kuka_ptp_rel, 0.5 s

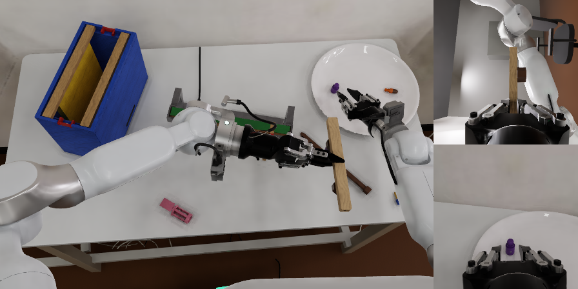R joints -33 55 2 52 38 -10 -18, 713 -348 61, 83 25 -50, 28 -96 -2, 33. L joints -4 -66 63 -79 40 -44 -26, 396 -213 338, -25 -97 0, -1 0 -100, 14. Camera 108 26 1081, 40 -1 -91, -2 -100 0

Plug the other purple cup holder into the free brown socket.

R: PTP_REL {A1 1.40, A2 1.24, A3 -0.53, A4 -2.48, A5 -0.75, A6 0.72, A7 0.54}
L: GRIP(0.0)
